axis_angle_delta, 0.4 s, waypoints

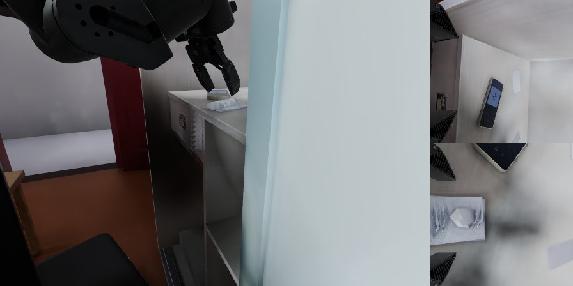R 364 -151 389, 49 -4 -87, -7 -100 0, 97. L 277 182 479, 87 -24 -44, -26 -96 0, 96. Camera -92 -615 483, 63 70 -34, 74 -67 0

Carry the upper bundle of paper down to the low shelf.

right position: 1.1 -0.2 -4.2; rotation: 0.18 0.33 0.93 1.2; gripper: 9.6
left position: 0.0 0.0 0.0; rotation: -0.16 -0.68 0.72 0.1; gripper: 9.6
